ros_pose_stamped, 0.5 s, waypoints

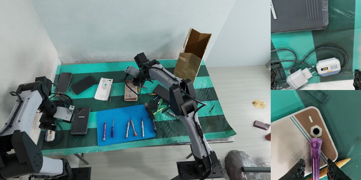R 508 -35 26, 28 31 -91, 87 -48 10, 29. L 231 350 123, -4 -1 -100, -99 16 4, 93. Camera -109 5 864, 56 -3 -83, -6 -100 0
right_pose: {position: {x: 0.5076, y: -0.0353, z: 0.0262}, orientation: {x: -0.837, y: -0.505, z: -0.203, w: 0.061}}
right_gripper: {position: 0.0293}
left_pose: {position: {x: 0.2308, y: 0.3504, z: 0.1230}, orientation: {x: 0.650, y: -0.760, z: -0.011, w: 0.020}}
left_gripper: {position: 0.0934}

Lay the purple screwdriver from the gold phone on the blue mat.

right_pose: {position: {x: 0.5076, y: -0.0353, z: 0.0262}, orientation: {x: -0.837, y: -0.504, z: -0.203, w: 0.061}}
right_gripper: {position: 0.0298}
left_pose: {position: {x: 0.2244, y: 0.3493, z: 0.1366}, orientation: {x: 0.642, y: -0.766, z: -0.005, w: 0.008}}
left_gripper: {position: 0.0937}
